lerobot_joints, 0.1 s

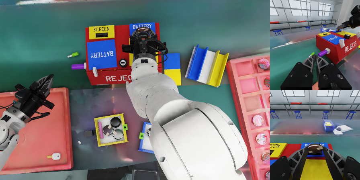R joints 23 -116 -79 -85 -166 -35 -15, 579 10 136, 85 4 -53, 5 -100 0, 39. L joints -33 9 73 -101 -67 -16 -14, 414 347 127, 80 -45 -41, -49 -87 0, 0. Camera 301 -1 868, 9 5 -99, 0 -100 -5
{"right_j1.pos": 23.1, "right_j2.pos": -115.7, "right_j3.pos": -79.1, "right_j4.pos": -84.6, "right_j5.pos": -165.8, "right_j6.pos": -34.9, "right_j7.pos": -14.8, "right_grip.pos": 48, "left_j1.pos": -33.2, "left_j2.pos": 8.8, "left_j3.pos": 73.2, "left_j4.pos": -100.9, "left_j5.pos": -66.6, "left_j6.pos": -16.4, "left_j7.pos": -14.2, "left_grip.pos": 0}

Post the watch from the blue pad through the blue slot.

{"right_j1.pos": 22.3, "right_j2.pos": -115.8, "right_j3.pos": -79.4, "right_j4.pos": -84.2, "right_j5.pos": -166.0, "right_j6.pos": -35.0, "right_j7.pos": -14.7, "right_grip.pos": 31, "left_j1.pos": -33.2, "left_j2.pos": 8.8, "left_j3.pos": 73.2, "left_j4.pos": -100.9, "left_j5.pos": -66.6, "left_j6.pos": -16.4, "left_j7.pos": -14.2, "left_grip.pos": 0}
